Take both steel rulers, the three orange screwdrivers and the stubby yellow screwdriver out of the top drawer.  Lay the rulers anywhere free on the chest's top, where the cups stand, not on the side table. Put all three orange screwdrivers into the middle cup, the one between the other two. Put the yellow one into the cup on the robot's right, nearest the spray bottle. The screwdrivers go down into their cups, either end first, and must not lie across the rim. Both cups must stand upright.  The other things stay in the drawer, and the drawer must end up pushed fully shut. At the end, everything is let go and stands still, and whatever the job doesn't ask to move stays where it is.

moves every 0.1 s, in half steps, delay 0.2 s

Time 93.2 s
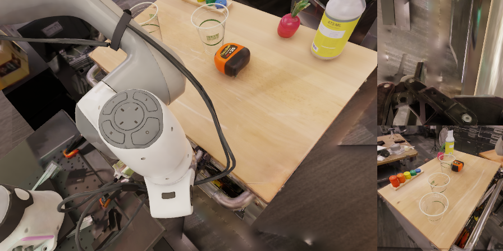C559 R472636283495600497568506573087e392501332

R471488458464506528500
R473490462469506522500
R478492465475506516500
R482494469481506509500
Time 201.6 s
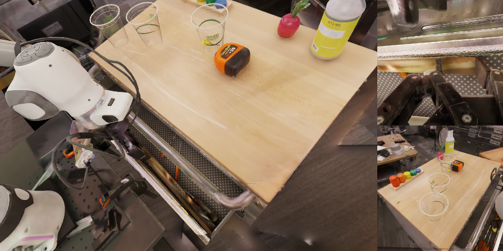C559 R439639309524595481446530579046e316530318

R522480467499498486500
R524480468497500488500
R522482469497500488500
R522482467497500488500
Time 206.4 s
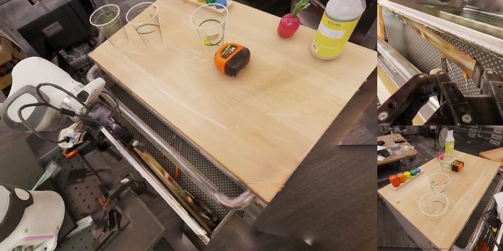C559 R442632309568558456458580542032e300546294

R496502504
R494504504
R492504505
R492506505
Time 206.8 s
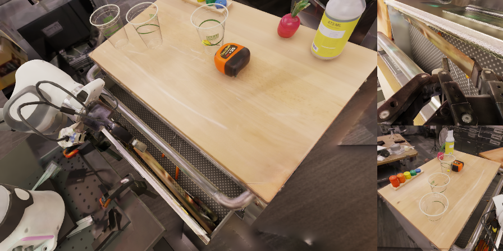C559 R442632309570555454462583540030e299548293

R492504505
R494502504
R496500504
hold
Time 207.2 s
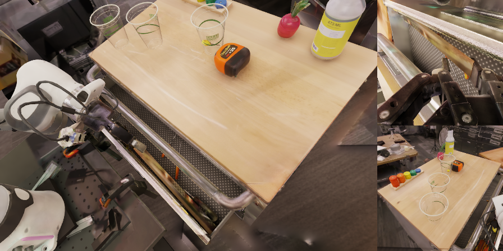C559 R442633310570554453462583540030e299549292

hold
hold
hold
hold
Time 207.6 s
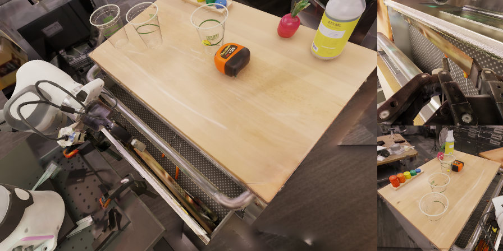C559 R441633310570554454463584540030e299550291

R498502502500500500493
R496506504500500500493
R494508506500500500487
R493510508500500500493e505482516
R494508506500500500491e505478520
R494510504
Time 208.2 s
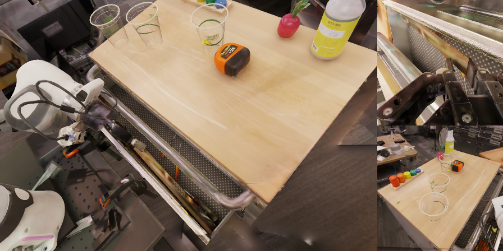C559 R441633311570554454463584540015e299550291

R494512504502500502494
R492514505502500504495
R492516505502500504492e510468529
R490518507502500506492e510464531
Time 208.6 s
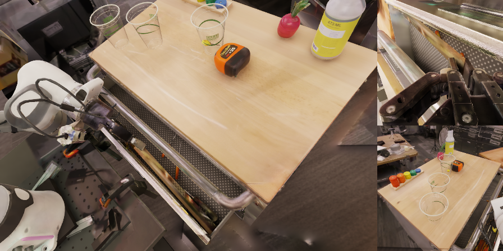C559 R441633311572552453464585539012e299550291

R490518507504500506488
R490520505504500506488
R490518505506500506488
R490518505507500508490
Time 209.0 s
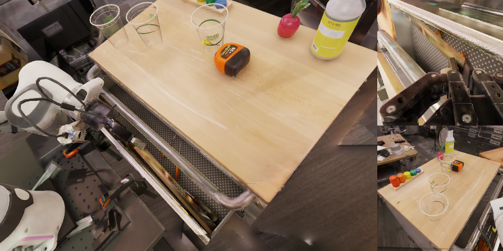C559 R441633311572551453465585538012e299550291

R490518505507500508490
R490516505505500508490
R490514505504500506490
R488510503504502504490
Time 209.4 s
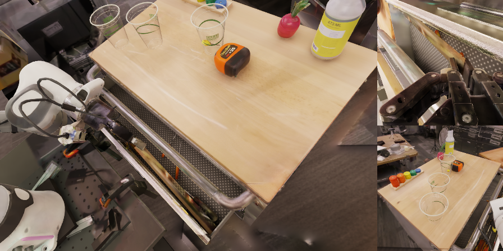C559 R441634312572552453464585539012e300548293

R488506503
R490504501
R494500498
hold
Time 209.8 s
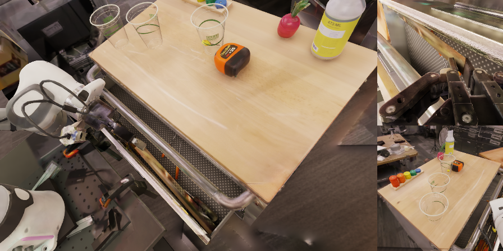C559 R440635312570554454462584540013e300546295

hold
hold
hold
hold
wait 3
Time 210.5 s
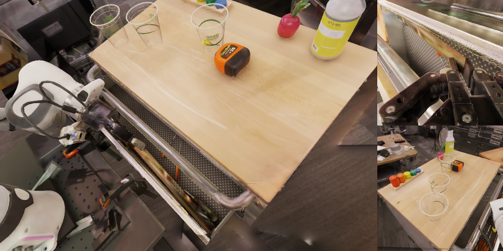C559 R439635312570554454463583541013e300545295

hold
hold
R504498498
R504498498
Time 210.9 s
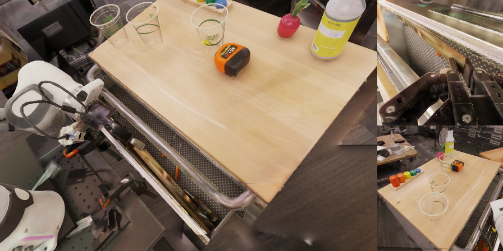C559 R439635312570554454463583541013e300545295

R504498500
R504498500
R504498502
R504498502
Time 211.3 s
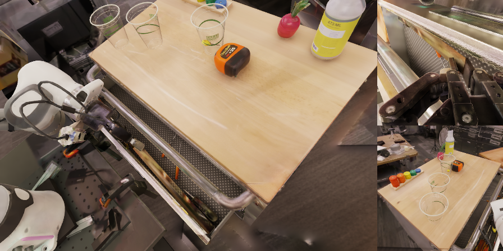C559 R439635312570554453463583541013e300545294

R504498502
R504498502
R504498502
R504498504
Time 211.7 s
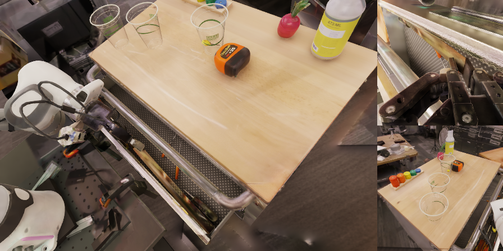C559 R439635312570554453463583541013e300546294

R504498504
R504500504
R502500504
R502500504
R499490508490502497490
R495478512482506493490
R493462514473506488490
R493452516471506484490e500514498
